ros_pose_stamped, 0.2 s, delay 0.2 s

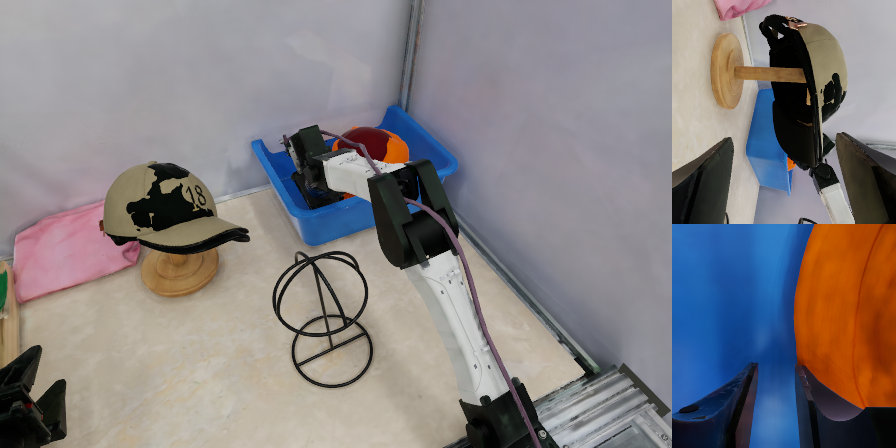R 619 -305 29, 64 -17 -75, 2 -97 24, 26. L 324 239 163, 99 -8 -15, 15 -1 99, 69. Camera -114 -7 736, 65 -30 -70, -42 -91 -1
right_pose: {position: {x: 0.6190, y: -0.3049, z: 0.0291}, orientation: {x: 0.934, y: 0.051, z: 0.337, w: 0.111}}
right_gripper: {position: 0.0258}
left_pose: {position: {x: 0.3240, y: 0.2394, z: 0.1632}, orientation: {x: 0.557, y: 0.515, z: 0.441, w: 0.480}}
left_gripper: {position: 0.0694}

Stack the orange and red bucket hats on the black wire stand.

right_pose: {position: {x: 0.6315, y: -0.2975, z: 0.0482}, orientation: {x: 0.923, y: 0.054, z: 0.368, w: 0.102}}
right_gripper: {position: 0.0269}
left_pose: {position: {x: 0.3239, y: 0.2395, z: 0.1630}, orientation: {x: 0.556, y: 0.515, z: 0.441, w: 0.481}}
left_gripper: {position: 0.0695}
